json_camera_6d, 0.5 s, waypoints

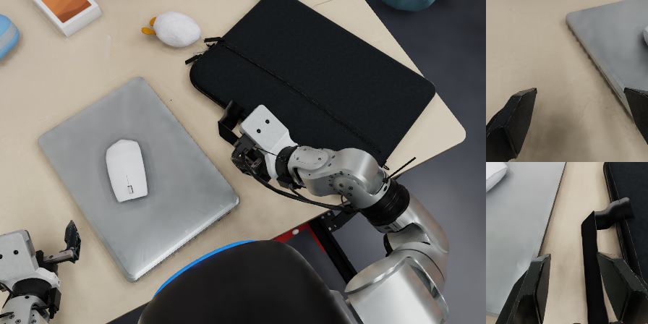R 2 -19 700, -62 -19 76, 63 -70 34, 41. L -309 111 648, -21 -60 77, 97 -25 7, 80. Camera 695, 0 -38 -93
{"right": {"position": [0.002, -0.019, 0.700], "rotation": [-0.466, -0.690, -0.554, 0.631, -0.698, 0.339], "gripper": 0.041}, "left": {"position": [-0.309, 0.111, 0.648], "rotation": [-0.149, -0.757, -0.636, 0.966, -0.249, 0.070], "gripper": 0.080}}

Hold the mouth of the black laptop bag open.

{"right": {"position": [0.016, -0.024, 0.708], "rotation": [-0.497, -0.674, -0.547, 0.635, -0.712, 0.300], "gripper": 0.040}, "left": {"position": [-0.328, 0.112, 0.654], "rotation": [-0.094, -0.763, -0.639, 0.966, -0.225, 0.126], "gripper": 0.080}}
